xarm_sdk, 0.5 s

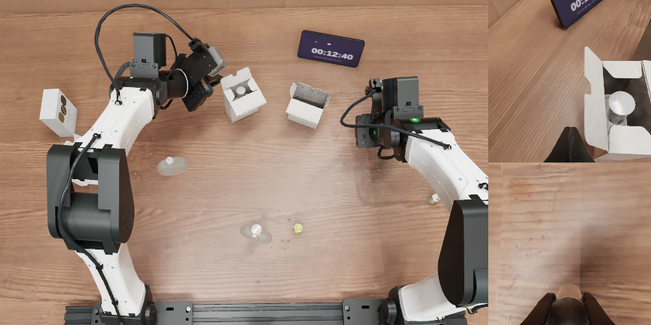R 393 -232 65, 45 2 -89, 5 -100 0, 18. L 488 98 117, 41 -70 -58, -88 -47 -6, 0. Camera 31 36 905, 32 1 -95, -1 -100 -1
right.set_servo_cartesian([392.7, -232.2, 64.5, -179.9, -26.8, 2.6])
right.set_gripper_position(167)
left.set_servo_cartesian([487.7, 97.9, 116.7, -174.0, -54.5, -66.8])
left.set_gripper_position(0)

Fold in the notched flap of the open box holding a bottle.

right.set_gripper_position(126)
left.set_servo_cartesian([487.5, 82.5, 137.9, -173.8, -54.5, -66.5])
